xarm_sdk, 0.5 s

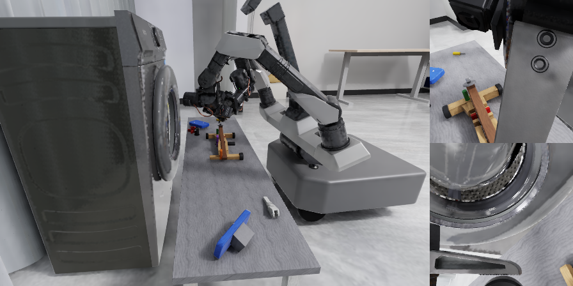R 290 45 494, 69 44 -57, -26 -58 -77, 48. L 295 47 490, -36 -72 -59, -85 52 -12, 33. Camera 451 1023 770, -12 -92 -37, -99 13 -1
right.set_servo_cartesian([290.2, 44.7, 493.8, -126.5, -16.8, -45.6])
right.set_gripper_position(463)
left.set_servo_cartesian([295.3, 46.8, 489.7, -168.9, -53.1, -130.3])
left.set_gripper_position(312)

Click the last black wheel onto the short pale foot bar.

right.set_servo_cartesian([269.7, 31.6, 509.7, -126.6, -16.8, -45.5])
right.set_gripper_position(488)
left.set_gripper_position(0)
